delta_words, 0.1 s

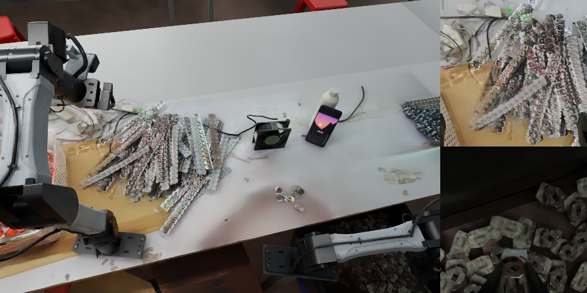R 738 1042 195, 26 96 -4, -8 -2 -100, 15. L -319 519 501, 4 87 49, 100 0 -9, 98. Camera 842, 2 82 57, 100 -3 0

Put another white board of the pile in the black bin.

R down 18 away 5 tipaway 1 tipright 1 close 4 L right 0 tipaway 0
